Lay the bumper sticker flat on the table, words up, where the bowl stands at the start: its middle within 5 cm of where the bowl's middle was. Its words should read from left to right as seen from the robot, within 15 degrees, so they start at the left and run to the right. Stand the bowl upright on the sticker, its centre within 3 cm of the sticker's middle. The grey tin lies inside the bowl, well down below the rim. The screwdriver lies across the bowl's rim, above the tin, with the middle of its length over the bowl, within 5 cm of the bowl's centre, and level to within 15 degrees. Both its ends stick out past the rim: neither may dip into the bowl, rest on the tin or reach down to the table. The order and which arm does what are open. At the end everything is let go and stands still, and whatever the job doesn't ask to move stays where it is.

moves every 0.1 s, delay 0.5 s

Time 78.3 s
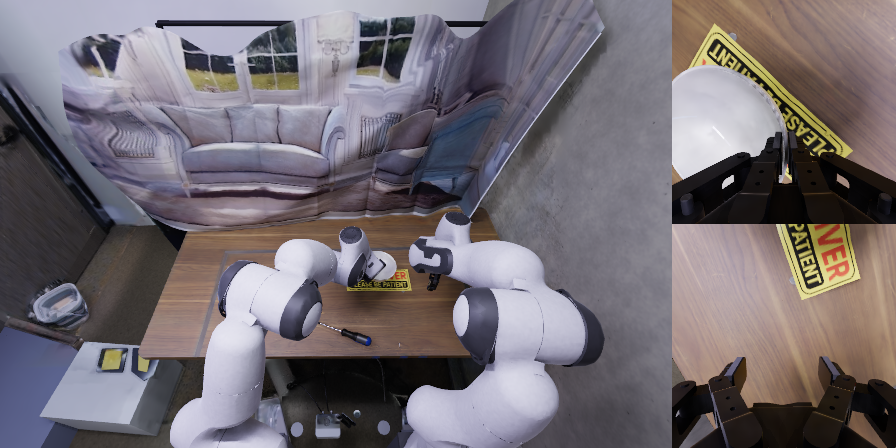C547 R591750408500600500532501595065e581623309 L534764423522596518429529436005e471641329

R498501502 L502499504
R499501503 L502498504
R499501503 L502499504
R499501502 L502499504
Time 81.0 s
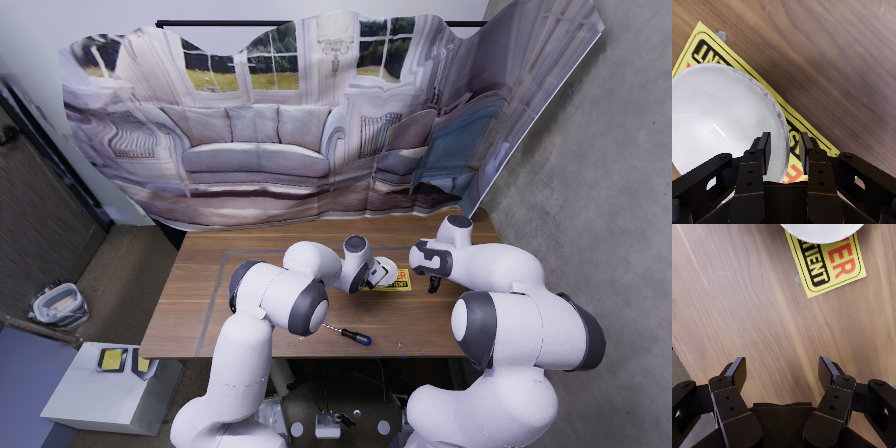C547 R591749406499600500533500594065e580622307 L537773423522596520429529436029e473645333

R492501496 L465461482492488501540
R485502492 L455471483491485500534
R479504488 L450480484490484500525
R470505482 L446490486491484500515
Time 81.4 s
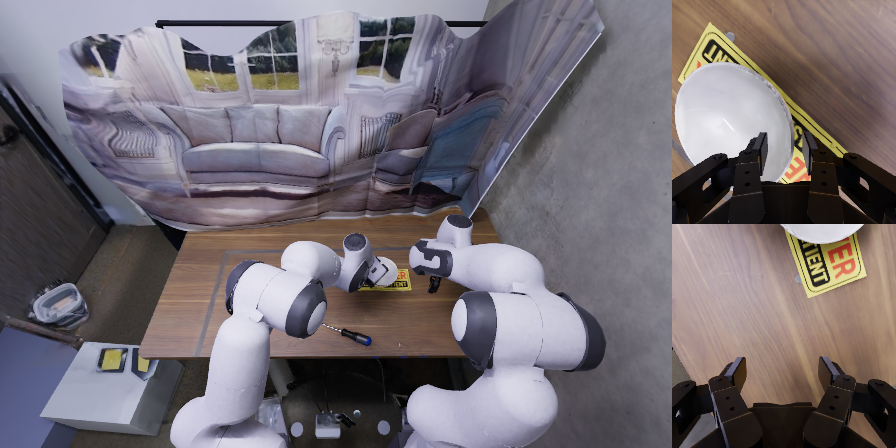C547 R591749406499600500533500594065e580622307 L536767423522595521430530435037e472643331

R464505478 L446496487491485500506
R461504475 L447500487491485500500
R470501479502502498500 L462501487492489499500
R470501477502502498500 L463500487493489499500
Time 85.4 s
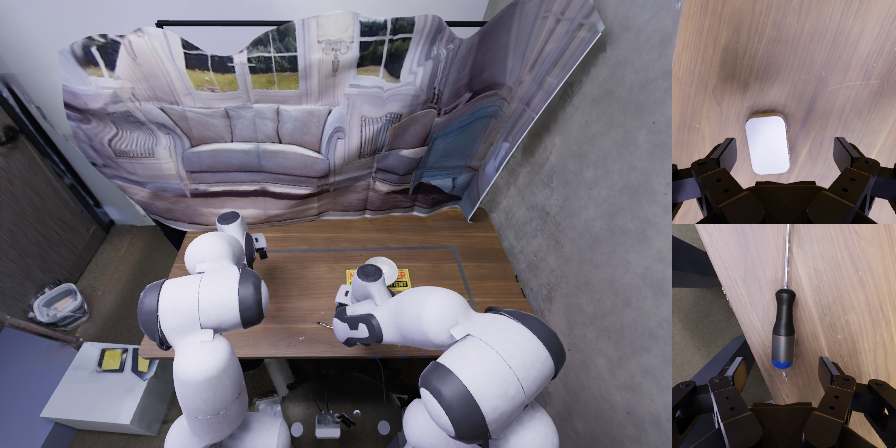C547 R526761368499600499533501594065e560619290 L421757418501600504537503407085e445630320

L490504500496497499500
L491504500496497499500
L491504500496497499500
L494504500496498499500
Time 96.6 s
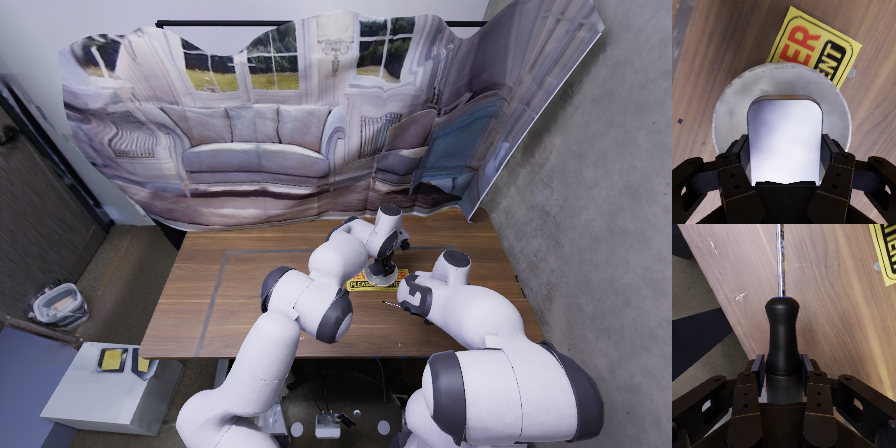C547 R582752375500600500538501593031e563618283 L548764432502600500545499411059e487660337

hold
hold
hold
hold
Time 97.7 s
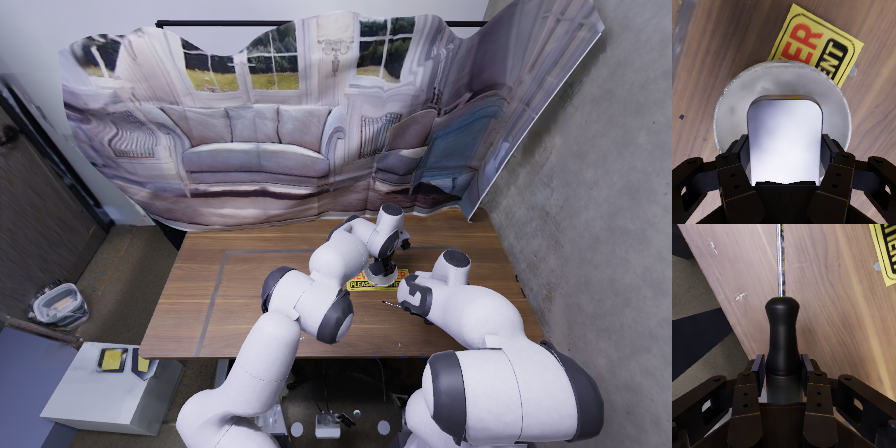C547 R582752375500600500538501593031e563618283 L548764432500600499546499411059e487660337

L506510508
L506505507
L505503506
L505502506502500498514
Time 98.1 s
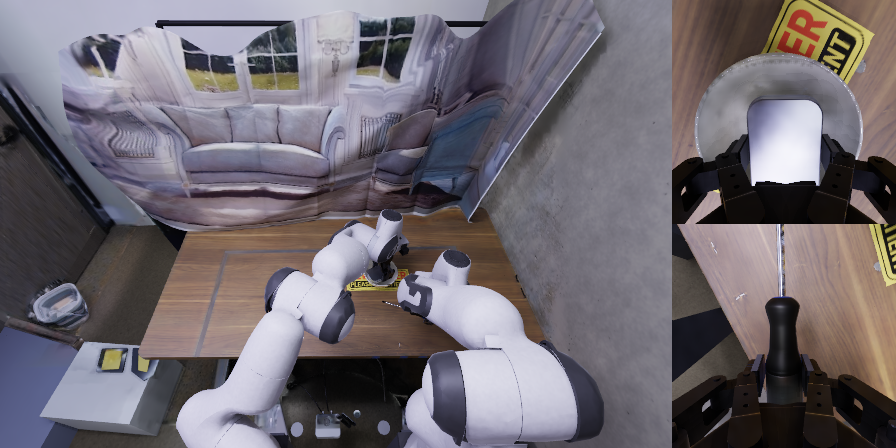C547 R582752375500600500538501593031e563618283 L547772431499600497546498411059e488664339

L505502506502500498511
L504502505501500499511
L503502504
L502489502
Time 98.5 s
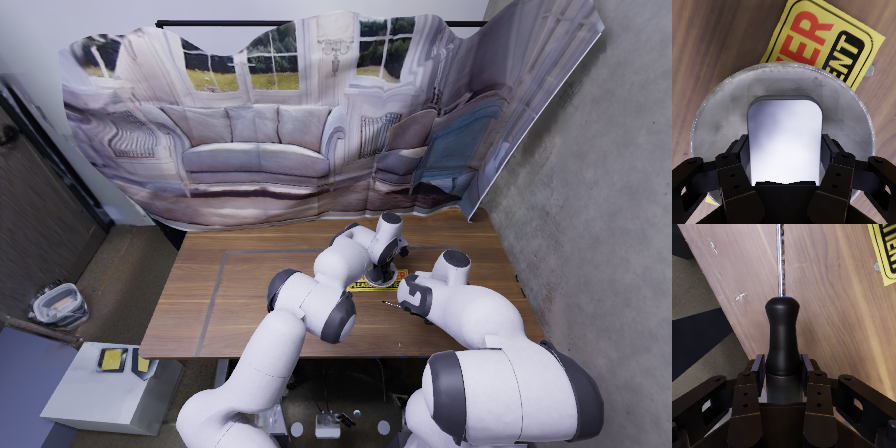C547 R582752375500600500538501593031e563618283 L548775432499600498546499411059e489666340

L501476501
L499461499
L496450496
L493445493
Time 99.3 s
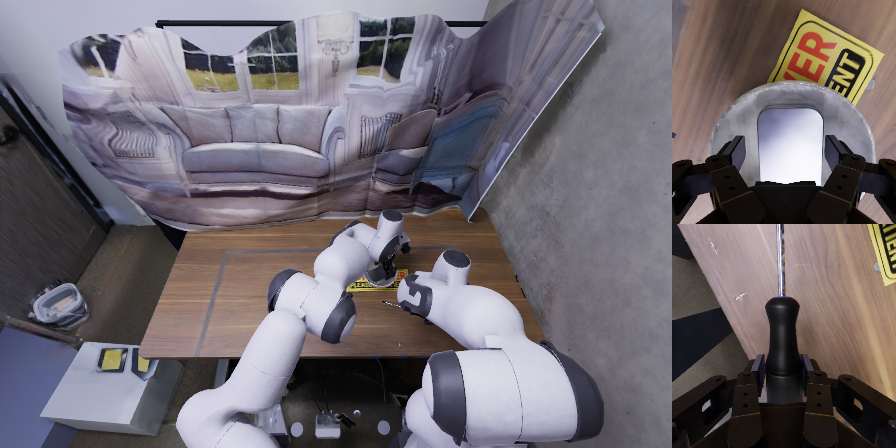C547 R582752375500600500538501593031e563618283 L550771435501600501546501411070e489666340

L449467476496502501505
L444472473496502501505
L455480474496502501500
R497499508 L455481473496502500500
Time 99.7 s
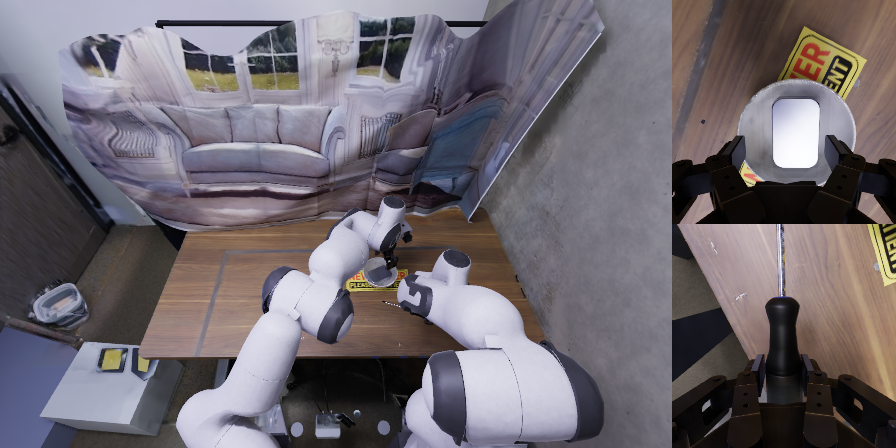C547 R582752375499600500538501593031e563618283 L549756437501600502547502412070e487659337

R495500515 L455481473497503500500
R492500522 L451479473497503500500
R493501519 L460483476498503499500
R491503526 L458481475498503499500
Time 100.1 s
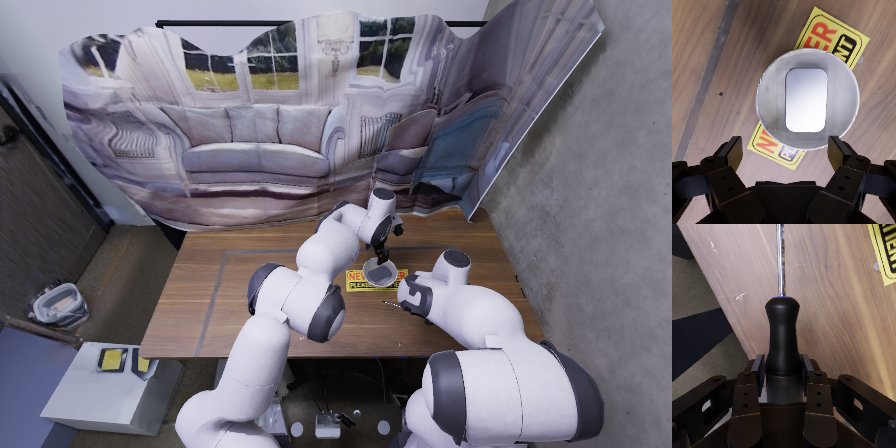C547 R582752375499600500538501593031e563618283 L538747436500600502548502412075e482650333

R490504533498500497490 L457481475499503499500
R488504541498500497490 L452480474499503499500
R491504533498500497490 L462484476499503498500
R490505536 L459483475499503498505
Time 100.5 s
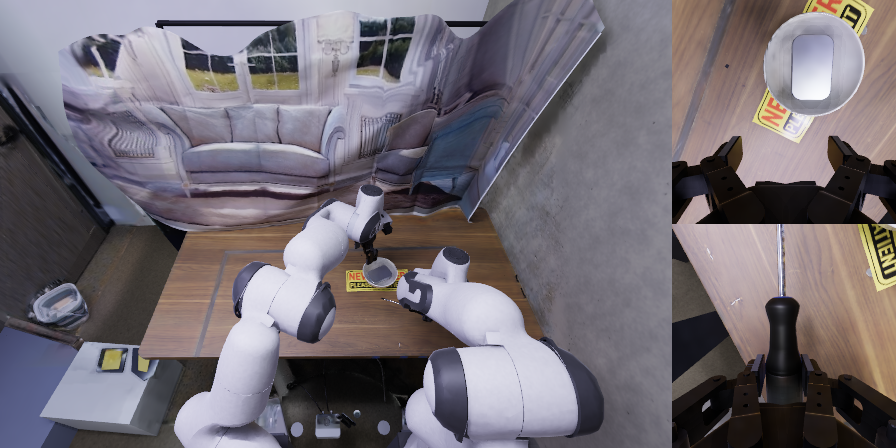C547 R581751378499600501538500593031e564618285 L527743433499600500548501412075e477643330

R491505538 L458482474498503498505
R489504544498501498490 L453481473498502498500
R492504535 L463484476498502498500
R491504536497501498490 L461483475498502498500
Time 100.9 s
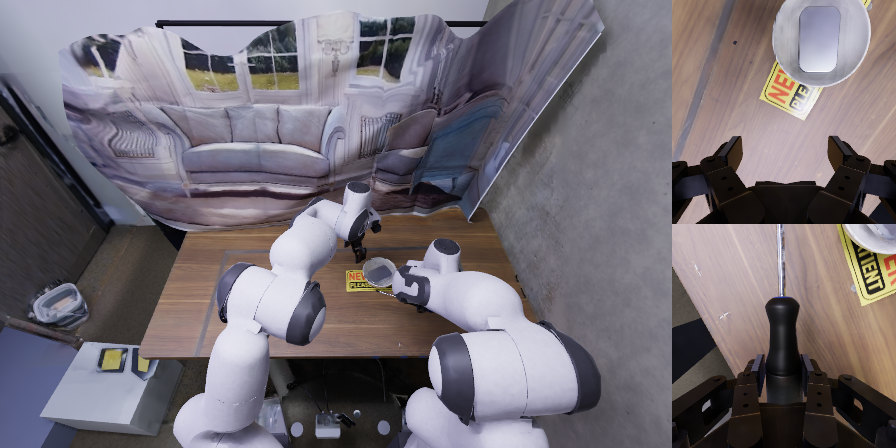C547 R577751386500600501537500593031e567619291 L517738430499600500548501412075e472638325

R490504537497501498490 L460483473498503498500
R488503543497500497490 L456482472498503498500
R490502534497500498490 L464486473498503499500
R488503536497500498490 L463485472498502499500
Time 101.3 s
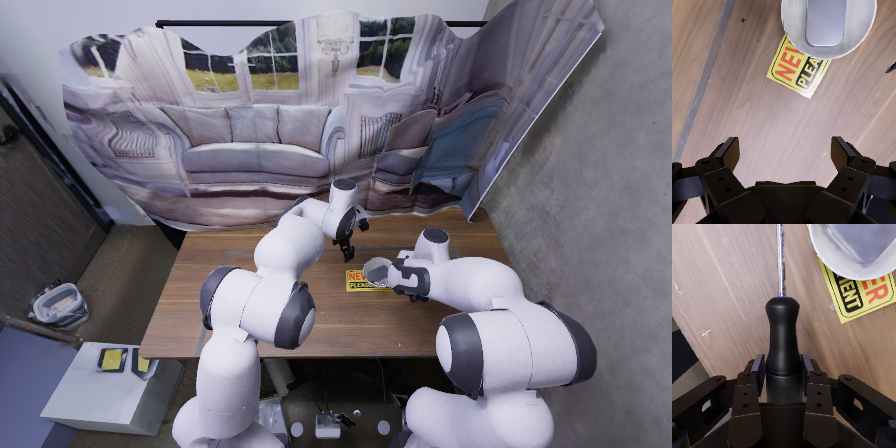C547 R573751397501600501537498593031e571620300 L506733428499600501548501412081e467633321

R488503539497501498490 L463484472498503499500
R486503544497501497490 L459483471497503499500
R486512546497501497490 L459484472497503499500
R487521546497500497490 L462485472497503499500
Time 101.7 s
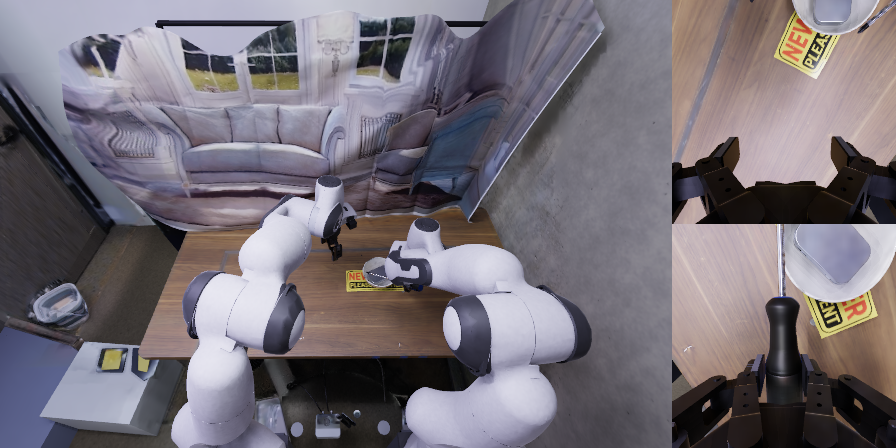C547 R570752407502600501537498593031e576622309 L495729426499600501548502412081e463629316

R491526540497501498490 L469488472497503499500
R496533529497501498490 L480493474497503499500
R500537519498501498490 L489497475497503499500
R503534511498501497490 L494500477497503500500
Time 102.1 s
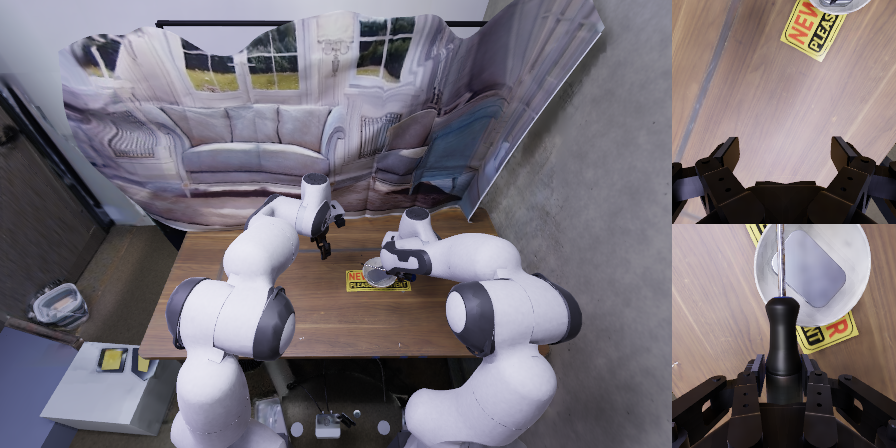C547 R565752417503600500537499593031e580627318 L486724424499600502548502412081e459626312

R503529507 L495501478496503500500
R502517507 L496501479497503500500
R502507507 L496500480497503500500
R502500507 L496499482497502499500
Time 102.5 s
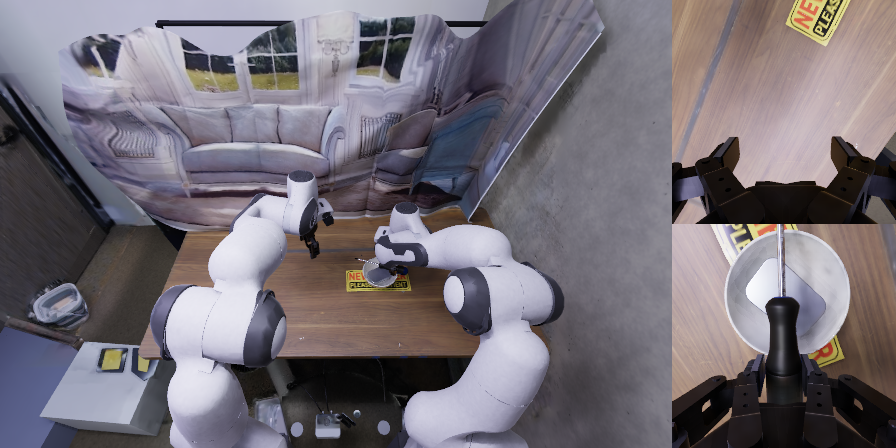C547 R560759427503600498537500593031e583634329 L478721422500600502548502412081e456624308

R502500506 L497498487
R501500504501500498521 L498498493
R501500503501500499521 L500499498
R501499501500500500521
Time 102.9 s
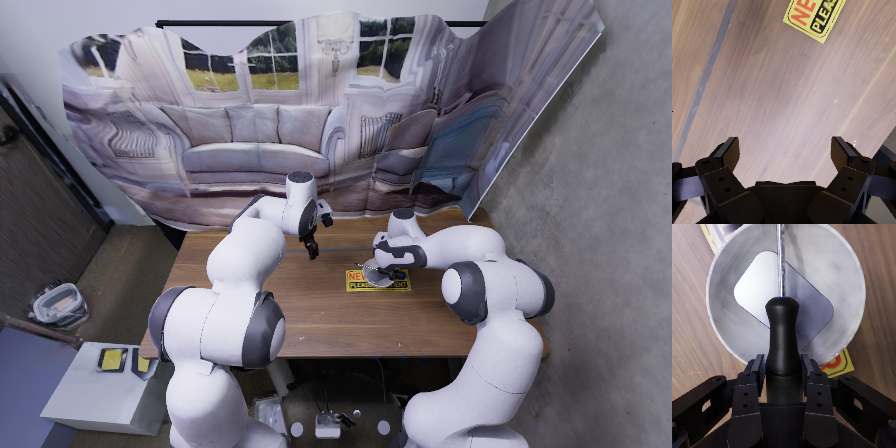C547 R561768427503600496538503592031e584638335 L478721421500600501547501412081e455623307

R501499500500500500514 L502502502
R500486500500500500506 L502502502
R499474499 L502502502
R501460497499500500507 L502501503
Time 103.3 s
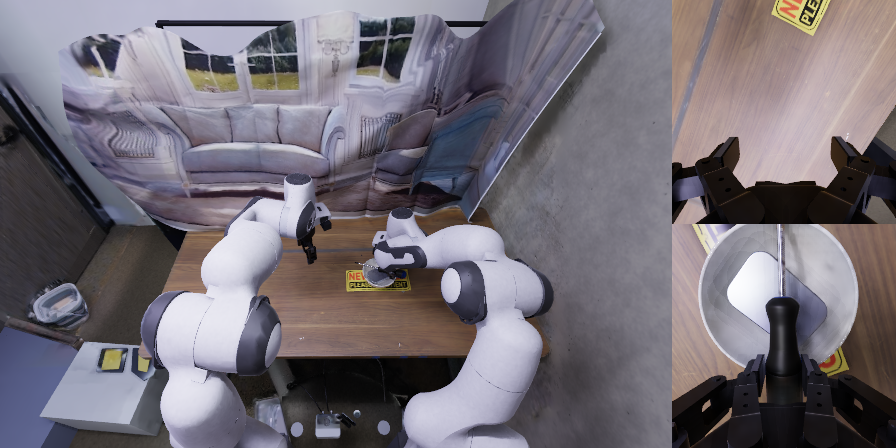C547 R561768429505600497538501592035e584639336 L477721416500600499546499411081e454622304

R503449493499499500506 L501501503
R505442489 L501501503
R504455487497499502500 L501501503
R515463483497498502508 L501501503
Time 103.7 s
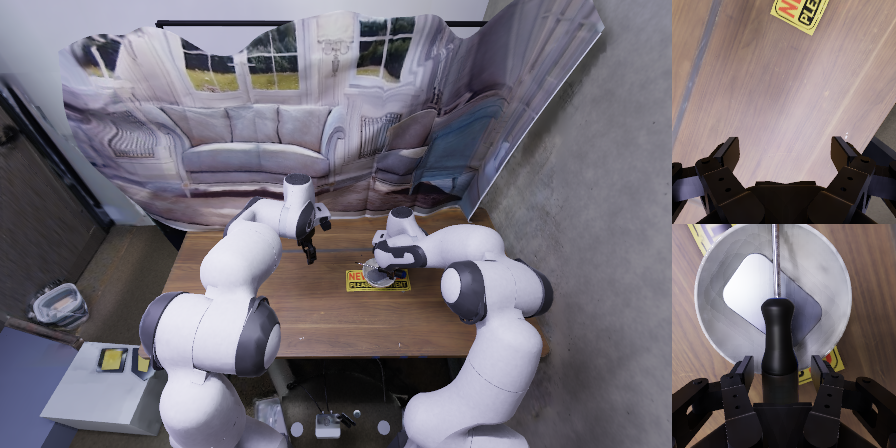C547 R561767430505600498538500592052e584638335 L477720416500600499546499411081e454622304

R524470480497498502508 L500501503
R533471477497498502506 L500500503
R528477477496498502500 L501499503
R529478474497498502508 L501499503
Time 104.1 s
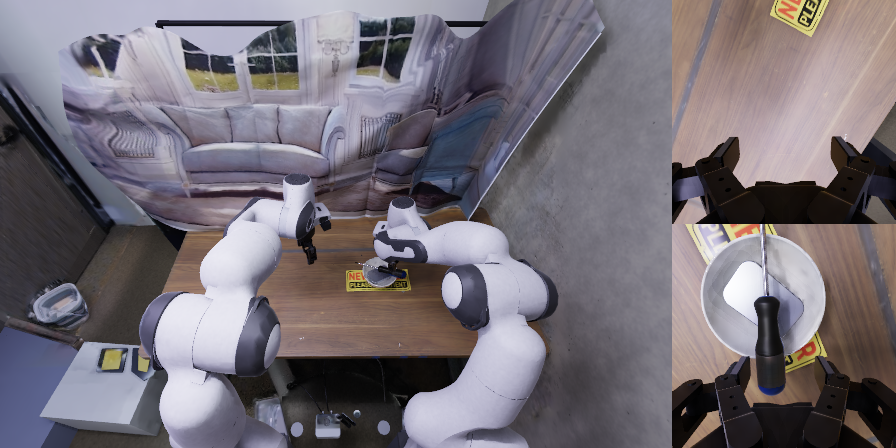C547 R562755432507600500539497592058e583635331 L477721416501600499546499411081e454622304

R530480472497497503508 L500499502
R534480471497497503507
R528483472497497502500
R529483473497498502507
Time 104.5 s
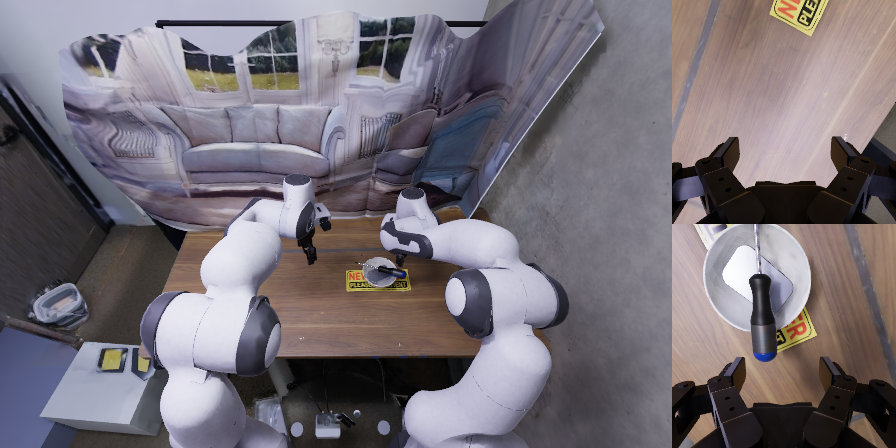C547 R569746432507600500540497592066e583631326 L477721416501600499546498411081e454622304

R526484473497498502507
R524484474497498502505
R522486475497498502500
R517488477498498502500
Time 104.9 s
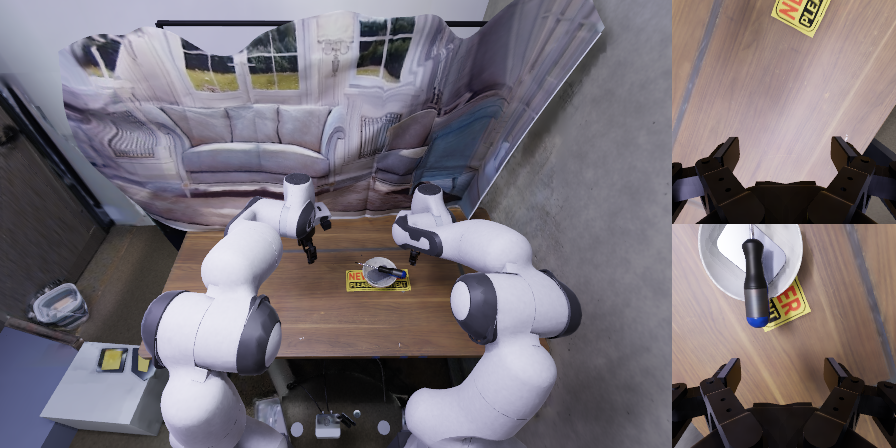C547 R580740430507600500540497592074e584629321 L477721417501600499546499411081e455622304

R513491478498497503500
R509492479498497503500
R507493479497497503500
R506494480497498502500
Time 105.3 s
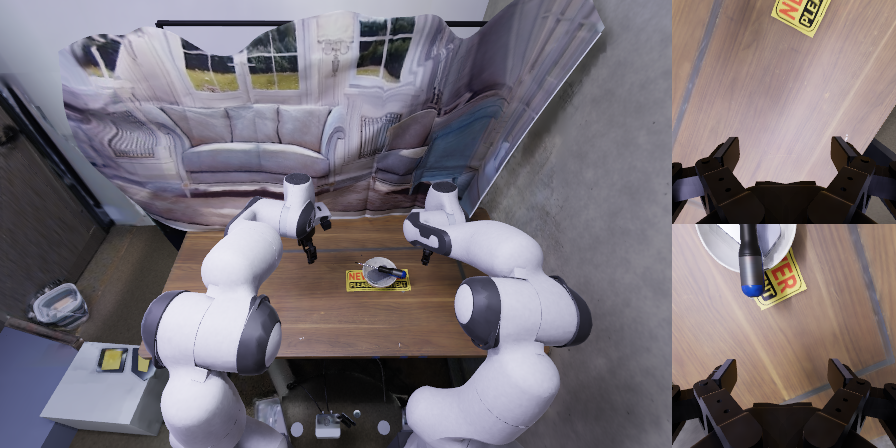C547 R589736428507600500540498592081e584627318 L477721417501600499546499411081e455622304

R505494480497498502500
R505494481498498503500
R505494481498498503500
R503495482498498503500
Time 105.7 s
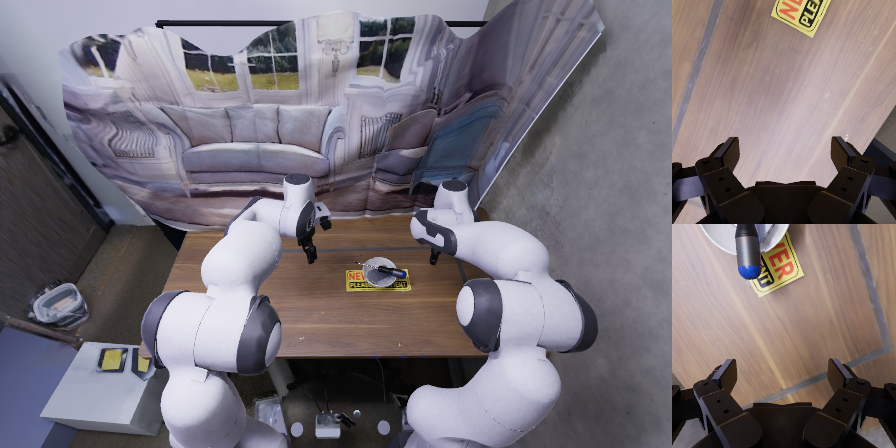C547 R595734426507600500539497592081e584626316 L477721417501600499546499411081e454622304

R500496483498498503500
R497498483498498503500
R496498483498498503500
R496498484498498502500
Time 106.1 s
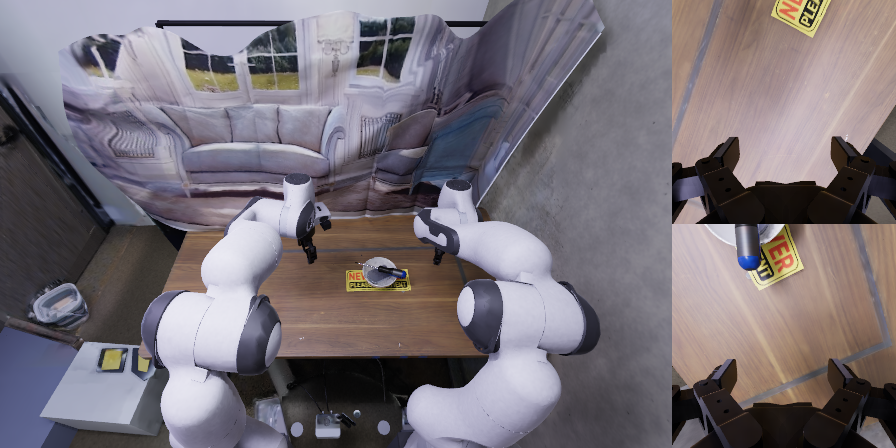C547 R597733426507600499540498592081e584625315 L477721417501600499546499411081e454622304

R496498484498498502500
R497498486498498502500
R498498489
R499499494
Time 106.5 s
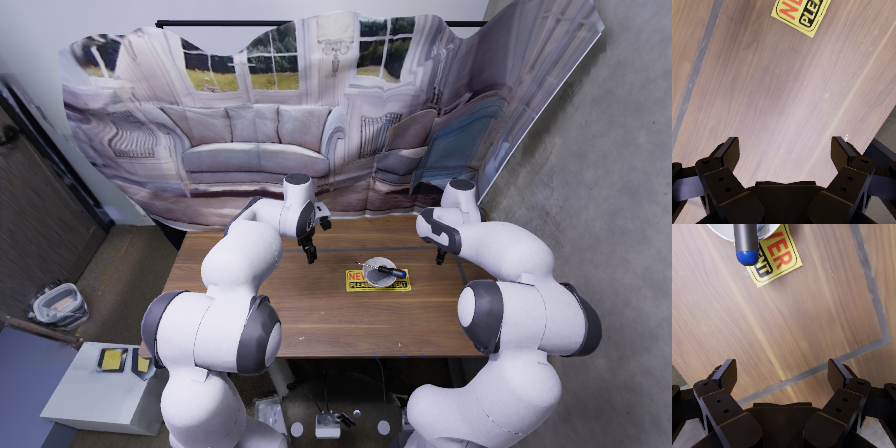C547 R599732425507600500540498592081e584625314 L477721417501600499546499411081e454622304

R499500498
hold
R498501503
R499501503
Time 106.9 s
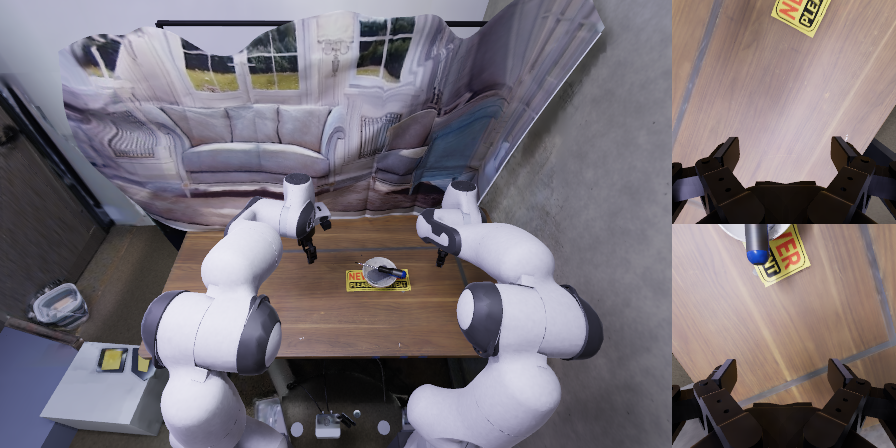C547 R598732422505600498539500592081e584624313 L477721417501600499546499411081e454622304

R499501503
R500501503
R500501503
R500501503
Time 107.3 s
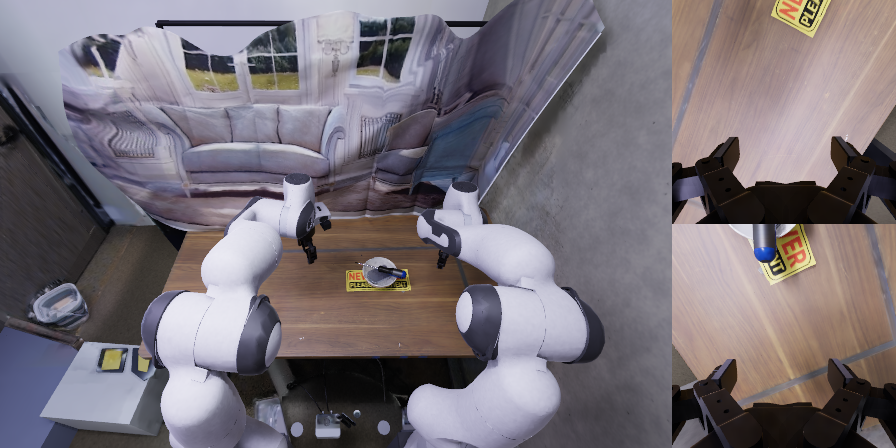C547 R598731420505600498538500593081e583624311 L477721417501600499546499411081e454622304

R500501503
R500501503
R500501503
R500501503
R500500503
R501500503
R501499502
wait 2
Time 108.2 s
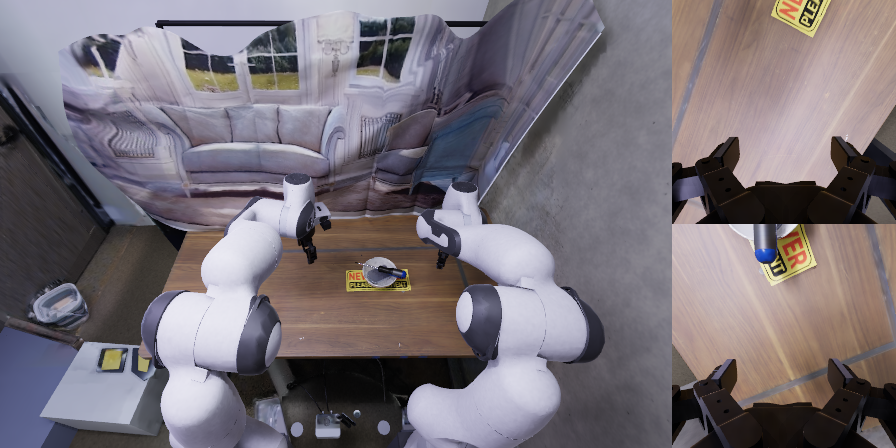C547 R598732420505600497538501593081e583624311 L477721417501600499546499411081e454622304

hold
hold
hold
hold
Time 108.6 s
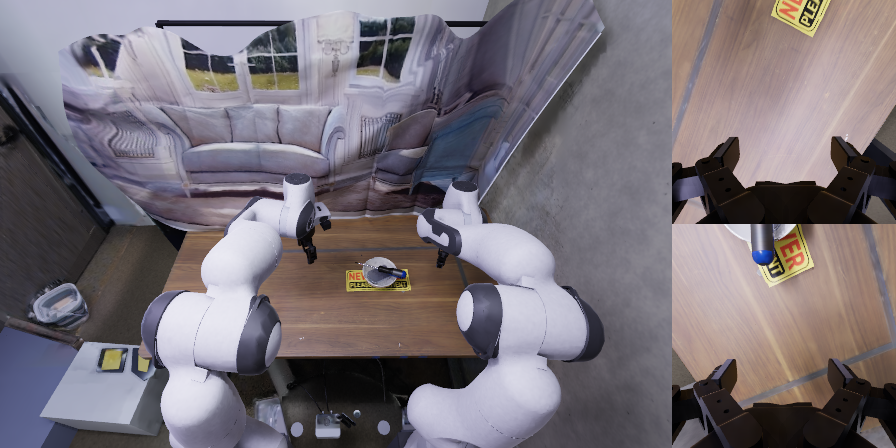C547 R598731421504600498538500593081e583624312 L477721417501600499546499411081e454622304

done
